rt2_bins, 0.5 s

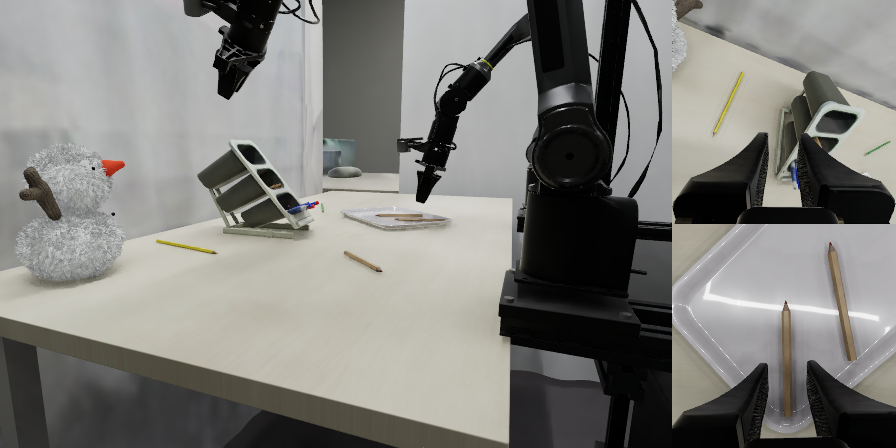R 262 -234 66, 27 5 -96, 13 -99 -1, 29. L 490 187 281, 62 -29 -73, 13 -88 46, 24. Camera 43 771 181, 40 -90 -18, -91 -40 0

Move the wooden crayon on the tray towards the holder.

0 129 128 97 128 128 128 179 128 128 128 128 128 128 195
